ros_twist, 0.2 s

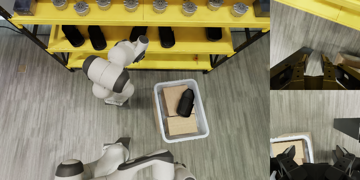R 338 -252 711, 0 -2 -100, -100 0 0, 85. L 140 529 528, -16 -1 -99, 94 30 -16, 28. Camera 125 4 1648, 0 23 -97, 100 -2 0

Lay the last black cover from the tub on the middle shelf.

right_twist: {linear: {x: 0.000, y: 0.000, z: 0.000}, angular: {x: 0.00, y: 0.00, z: 0.00}}
right_gripper: {position: 0.085}
left_twist: {linear: {x: 0.101, y: -0.038, z: -0.019}, angular: {x: -0.15, y: -0.11, z: -0.11}}
left_gripper: {position: 0.028}
